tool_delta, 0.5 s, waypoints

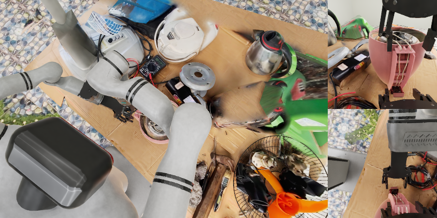R -105 766 198, 3 100 -1, 35 0 94, 60. L -129 878 208, 79 54 -29, -35 0 -94, 59. Camera 960, 0 97 25, 100 0 0

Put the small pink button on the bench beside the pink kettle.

R500500500500500500501 L457466323510489488501
